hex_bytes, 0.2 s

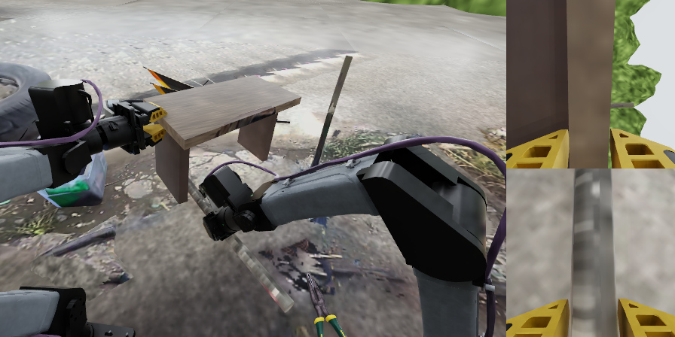R -67 517 390, -38 79 48, 79 0 62, 28. L -192 280 486, 60 16 79, 8 -99 14, 23. Camera 556, 3 65 76, 100 -4 0

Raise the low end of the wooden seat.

800800800800800800FFF7FF7FF8058067F67F7D45
